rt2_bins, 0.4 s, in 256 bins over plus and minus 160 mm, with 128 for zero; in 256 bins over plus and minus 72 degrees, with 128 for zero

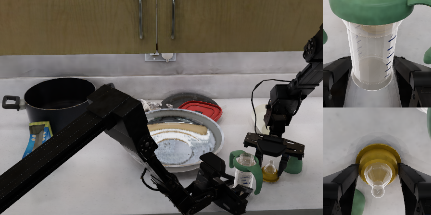R 470 -300 26, 1 -1 -100, 44 90 0, 43. L 418 -212 23, 56 -79 -25, -82 -57 0, 46. Camera -293 24 670, 87 -3 -49, -3 -100 0

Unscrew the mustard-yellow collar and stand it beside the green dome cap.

0 127 128 128 128 128 128 255 128 128 128 128 128 128 255
